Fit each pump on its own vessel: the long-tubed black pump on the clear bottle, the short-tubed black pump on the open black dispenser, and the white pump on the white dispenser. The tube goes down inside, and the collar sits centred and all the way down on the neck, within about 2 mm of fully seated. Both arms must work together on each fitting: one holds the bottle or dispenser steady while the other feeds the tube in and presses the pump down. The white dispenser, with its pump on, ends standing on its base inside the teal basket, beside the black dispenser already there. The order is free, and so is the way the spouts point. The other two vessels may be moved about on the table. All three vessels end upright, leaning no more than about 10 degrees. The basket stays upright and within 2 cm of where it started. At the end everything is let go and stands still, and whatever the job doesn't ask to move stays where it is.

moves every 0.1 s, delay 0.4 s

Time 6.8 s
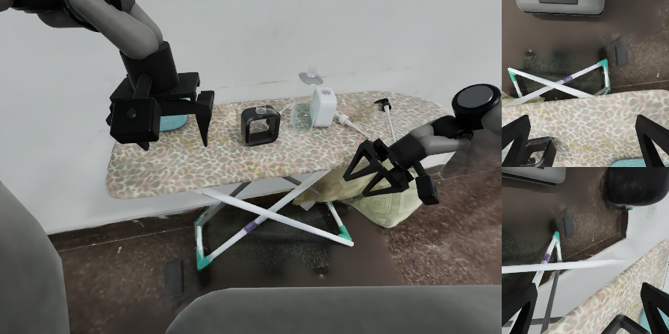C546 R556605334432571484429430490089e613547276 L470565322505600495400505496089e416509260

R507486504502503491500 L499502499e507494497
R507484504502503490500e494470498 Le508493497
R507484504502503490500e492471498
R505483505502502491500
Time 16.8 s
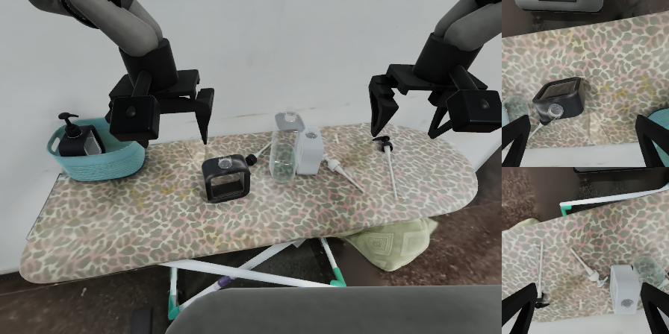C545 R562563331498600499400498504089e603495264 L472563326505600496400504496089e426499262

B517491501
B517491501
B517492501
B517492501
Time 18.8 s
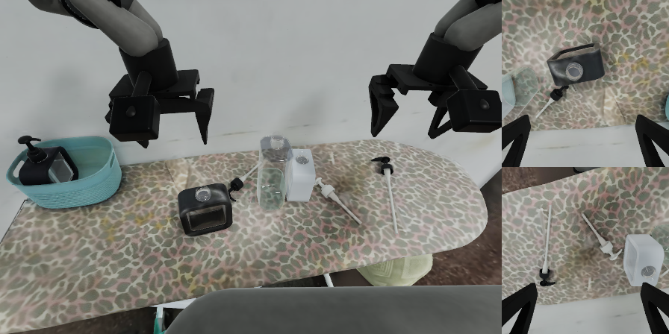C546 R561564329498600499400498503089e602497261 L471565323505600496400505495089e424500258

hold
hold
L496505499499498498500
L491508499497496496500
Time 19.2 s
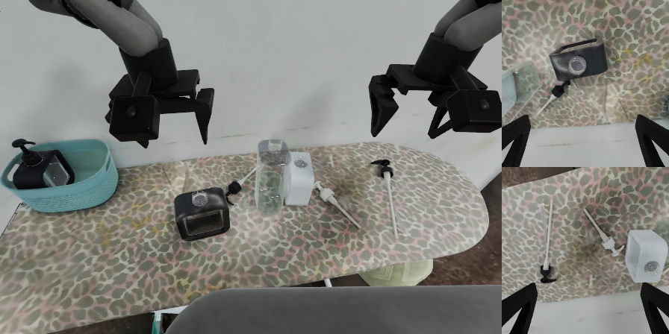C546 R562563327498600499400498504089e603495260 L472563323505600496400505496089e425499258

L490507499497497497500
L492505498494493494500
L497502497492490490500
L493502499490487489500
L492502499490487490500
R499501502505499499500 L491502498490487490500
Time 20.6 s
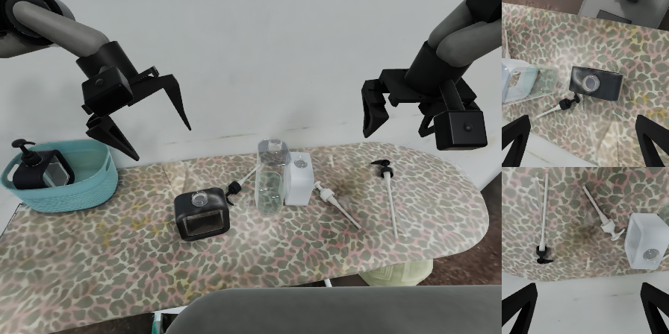C546 R559565330501599516400501500089e604495256 L467563322543587478415531457089e422504257

R493499509507500501492 L494504498495495497500
R493500511509500501492 L495503498495494497500
R490501512510500501495 L494503498494493496500
R491502512509500501500 L493503498494493496500
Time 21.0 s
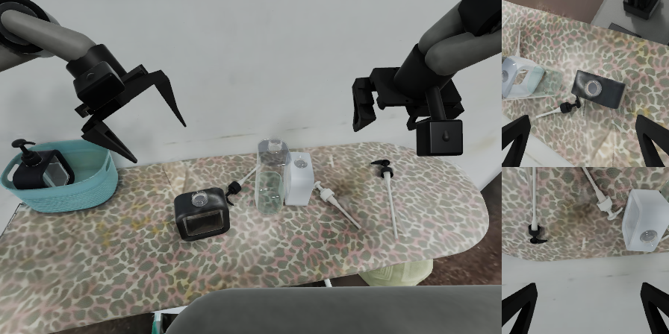C546 R556565335501595531400501499089e605496254 L466563322552582476422534447089e421505256

R493502509506500501500 L494503498496495498500
R492503508505501501495 L495504498496496498500
R491503510506502501495 L496503499495495497500e502500500
R489504511506502501500 L495504498494495496500e502500500
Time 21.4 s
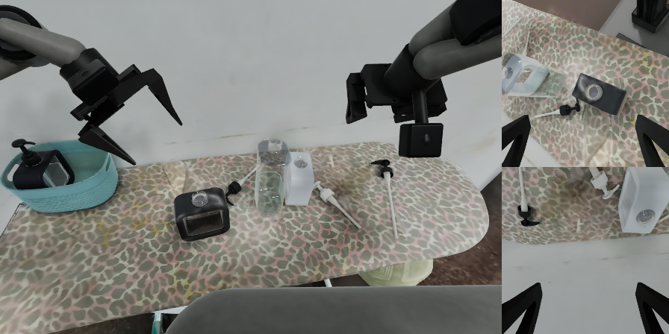C546 R553564340500590543400501499081e605496253 L465563322559577476429536439089e420506256

R488504511506502502500 L496502498495495497500
R488504511507501502500 L499498500497496496500
R489505511506504502500 L497501499495494495500
R488506510505508503500 L495504498494492495500
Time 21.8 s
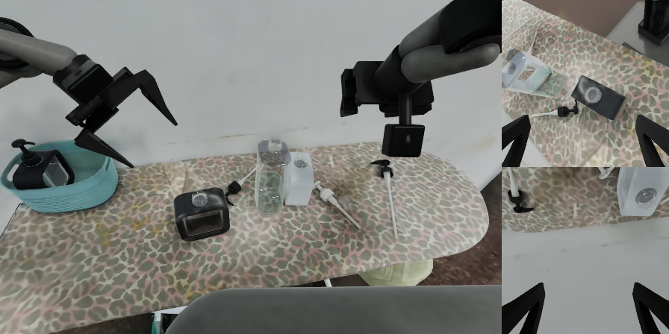C546 R550563344501586551400499503076e605496254 L463564322565572476436534431089e420506255

R488506510504509503500 L493506497492492495500
R491506506502506502500 L495504498495494496500
R494506502499510502491 L495506498493492494500
R495507501497515503491 L494508497490488492500
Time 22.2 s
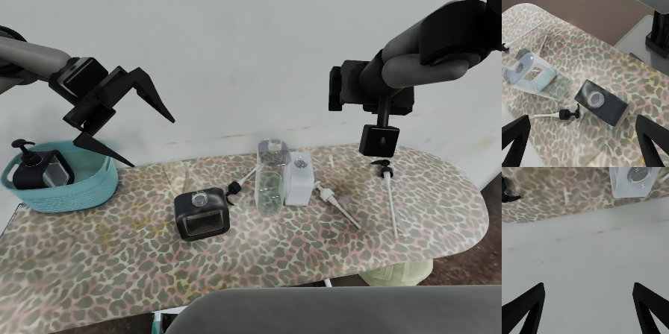C546 R547564349501580559400495509076e605497257 L463563322571567477443535426089e420506255

R493508499495516503488 L493511497489486490495
R495508498493516503494 L494511497490486490495
R496504499492516502493 L497513497490486491500
R496503500491515501500e494507521 L498515496490487491500
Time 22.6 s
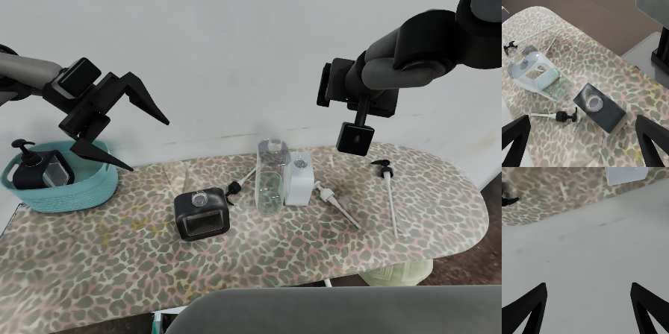C546 R545565351508579561403492524069e603498262 L462564322578559480454532417089e419507253

R498503502494510501500e497507515 L498511497493491493500
R498505503495508501500 L499511497494492495500
R498506504494509500500 L500512498494491494500
R496505505493510500500 L500516497493490493500
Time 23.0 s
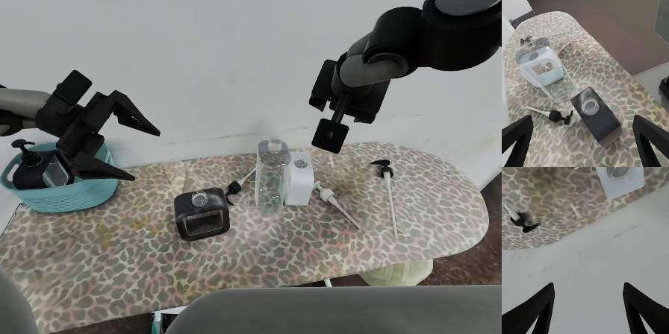C546 R543567349518585549411493546058e601498268 L459569321588546489475525406084e418509251

R495502504496505500500 L499512497495494496500
R498502503 L500510497496495497500
R500502502 L501511498496494496500
R500501502 L501515496495492495500
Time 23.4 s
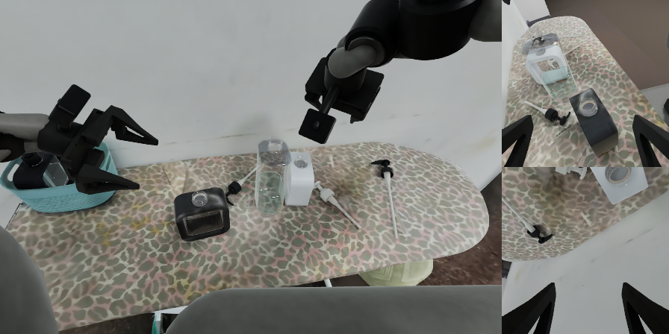C546 R542568350524589538418497558057e599500274 L459573321592538496488518402084e417511250

R500501502 L501518494494492495500
R500501502 L500510497497495497500
L501509498498496497500
Re496496498 L501512498498494497500
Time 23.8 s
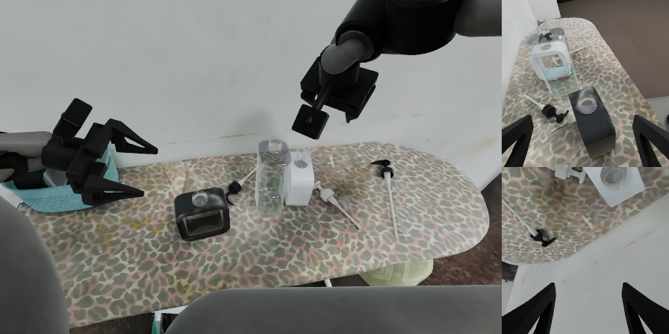C546 R541569350525590536420498560057e598500276 L459578320594534502497513401084e417512250

Re495495498 L501516496496493497500
L501516495496494497500
L501513497498495497500
L501513497498496497500
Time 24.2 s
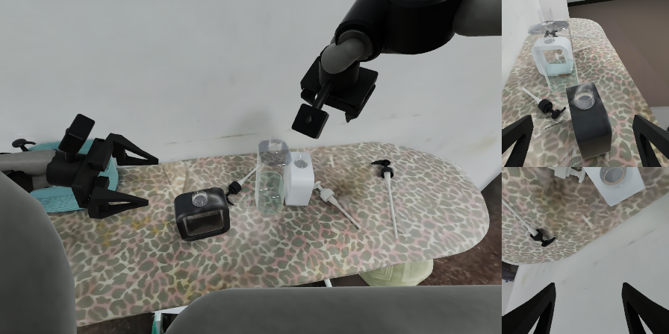C546 R541569351525590535420498561057e597500276 L459582319595530508506509401084e416514250

L501509498498497498500
L501507499499497498500
L500508499499497499500
L500510497498497499500
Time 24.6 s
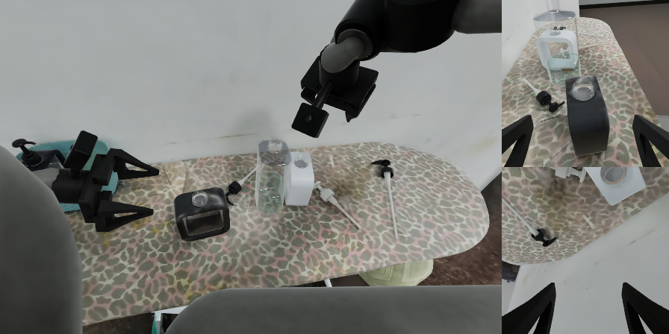C546 R541568351525590535421498561057e597499276 L458588318595528515514505401084e416515251

L500510498499497499500
L499509499499497499500
L499509498
L499508498499498499500
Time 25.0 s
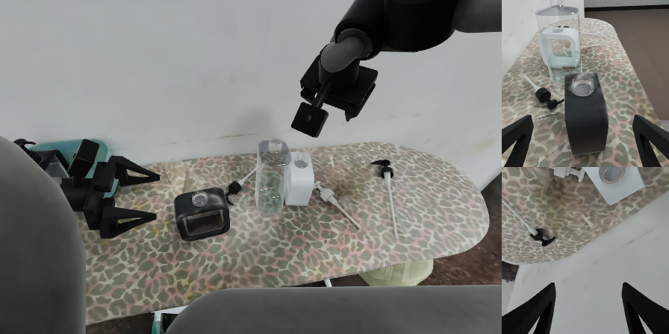C546 R541568351525590536421498561057e596499276 L459590318595526518518503402084e416517251

L499507498
Re497497498 L500508498499498499500
Re496497498 L499507499499497500500
L499507498
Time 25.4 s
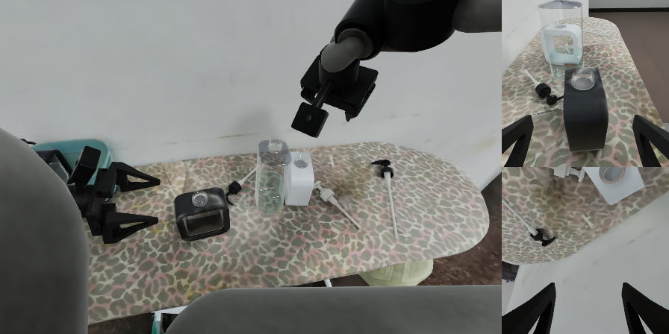C546 R541568351525590536421498561057e596499276 L458593318595525521521502402084e415518252

L500507498500498500500
L500507498
L499508497499498499500
L499507498
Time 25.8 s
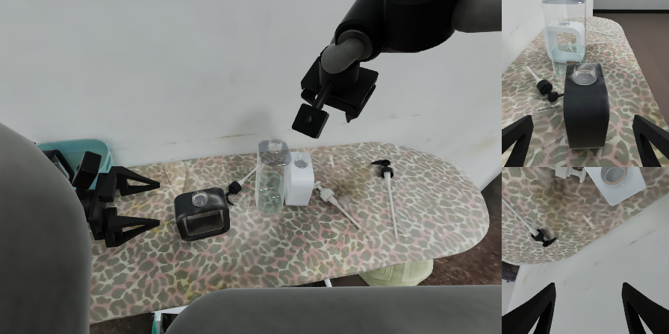C546 R542569351525590535421498561057e596498275 L458595317594525523524501403084e415519252

L499508498499498499500
L499506500
L500505499
L500503500
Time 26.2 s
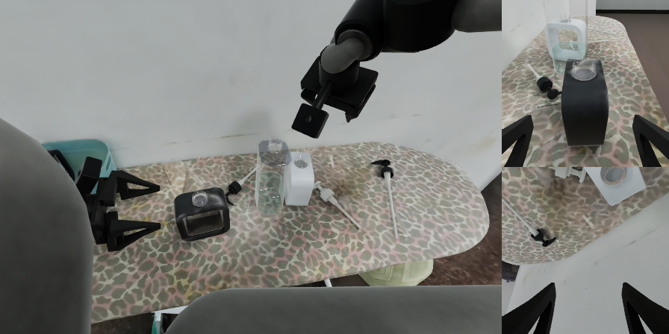C546 R541569351525590535421498561057e596498275 L458597317594524525526501403084e415520253

hold
hold
hold
hold
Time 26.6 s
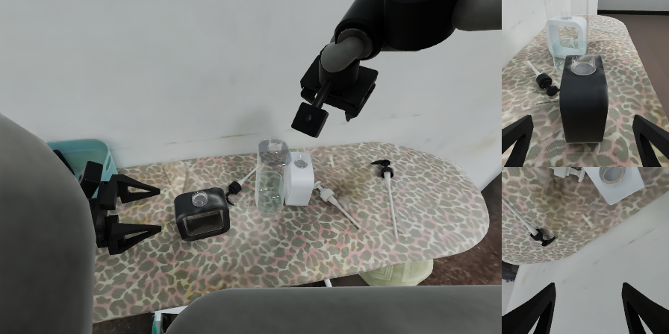C546 R541568351525590536421498561057e595498275 L458598316593524526527501404084e415521254

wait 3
R497502500 L505503501
R493503500 L510506503
R490503500 L515507503
R491503500 L516507502
R492503501 L515508501
R492503501 L516508502
R492503500 L517508502
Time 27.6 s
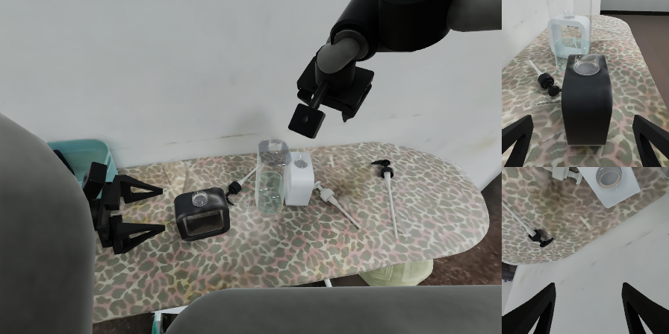C546 R539569351524590536420498559057e595498276 L460599318593524528528501404084e415521255

R496503500 L513505500
R493503500 L510504499
R490502501 L509504500
R485501501 L511505500
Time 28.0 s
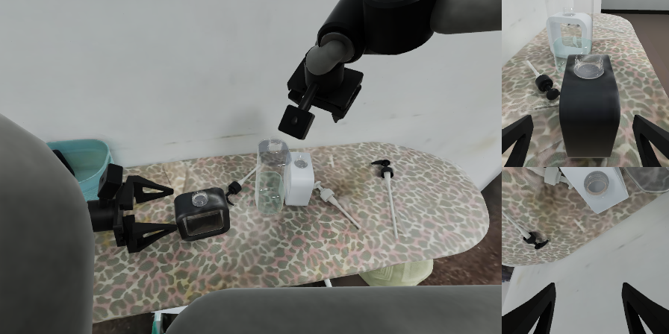C546 R535569351524590536419498559057e592498279 L464602319593524528529501404084e415523257

R485500502 L511505500
R486501501 L511505500
R486502501 L511505499
R485501501e487498507 L511505500
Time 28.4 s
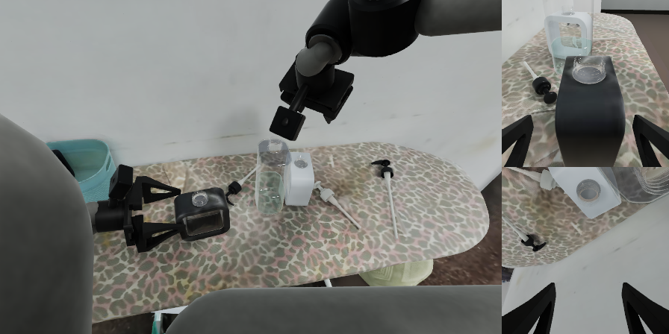C546 R532570351525590536419498559057e590498281 L467603320593524528529501404084e416524259

R489501501e488497504 L509504499
R489498502 L507503499499500500490
R487498502 L506503499499500500490
R485499502 L506502499500501500495
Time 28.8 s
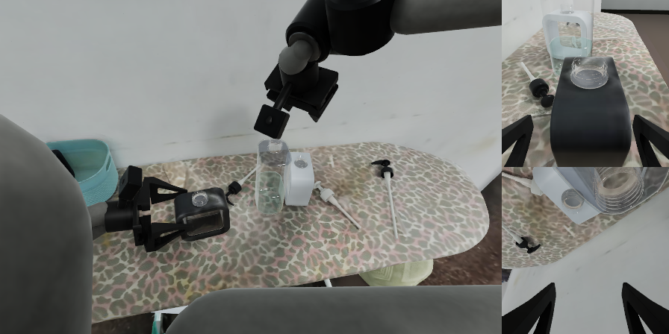C546 R526569352524590536420498559057e586499284 L470605321593524528529501404084e416526261

R485499501 L506501499
R485498502 L505502499
R486499501 L505502500
R485499501e485497504 L506502500
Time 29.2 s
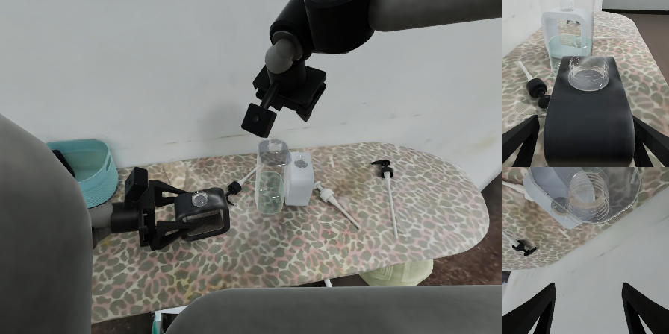C546 R521569352525590536420498559057e582498287 L472606321593524528529500404074e416526262

R489500500e486496502 L505501499
R489497502 L503501499499501500466
R487498503501501501500 L503501499499501500466
R485499502 L503500499500501500479
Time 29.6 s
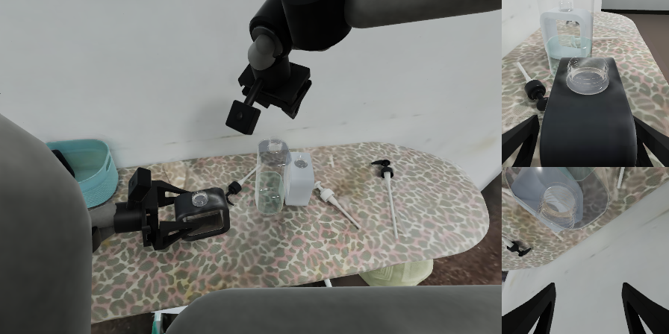C546 R515568353525590535420498560057e578498289 L473606321593524528529501404074e416527262

R484499502500501502500 L503500499500501500490
R484498502 L502500499500501500490
R486500501499501502500e488499502 L501500499500501500490
R486501500e487498501
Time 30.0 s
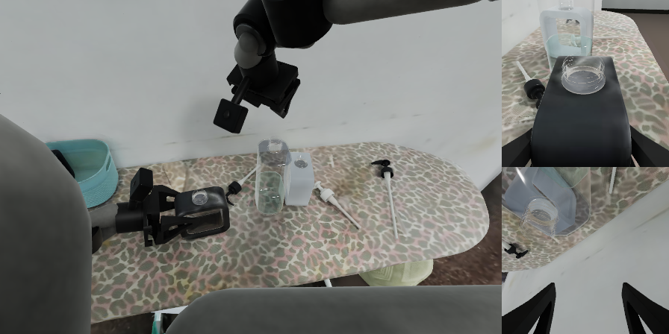C546 R510568353525590536420498560057e573497290 L474607322593525528529500404050e416527263

R488498502
R487498501500498502500
R487499501500498504500
R485498502500498506500
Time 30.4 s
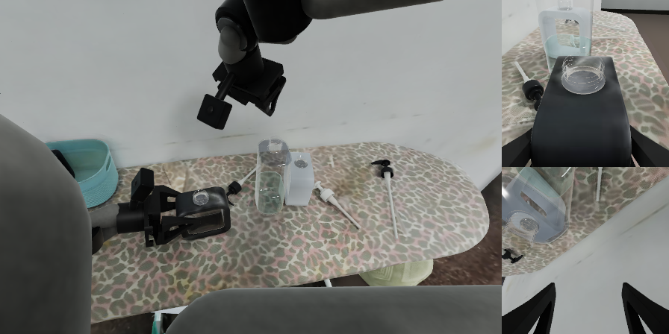C546 R504567354522591535420497560057e569497292 L474607321593524528529500404050e416527263

R484501501499498506500
R484501502499498505500
R484501501499498505500
R483501501499498506500
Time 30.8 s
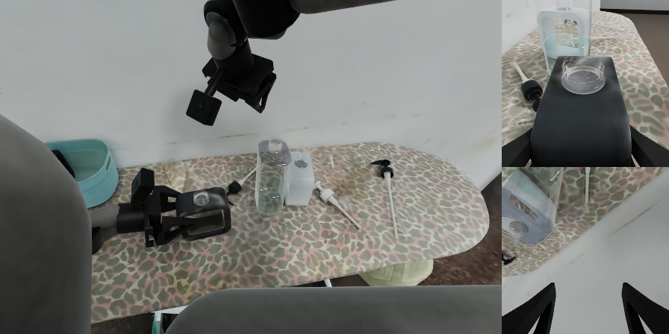C546 R499566355519591536419494559057e566497293 L474607321593524527528500404050e416527263

R489501501500499504500
R489501500500499504500 L500500500
R486501501500499504500 L500499500
R484501501499498505500 L499499500
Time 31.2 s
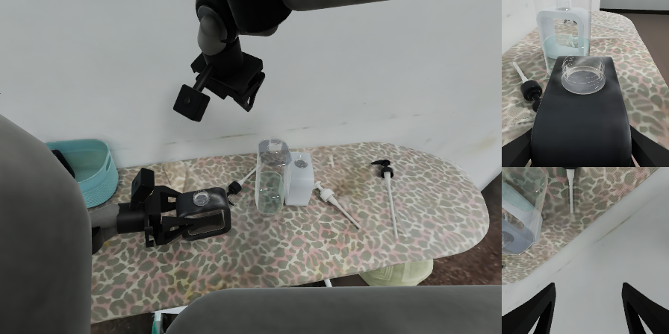C546 R493565355512593536418488556057e565499294 L474607321593524527528500404050e416527263

R484501501499498505500 L498499500
R485501502499498505500 L498499500
R484501501499498505500 L499498501
R483501501499498505500 L498499500
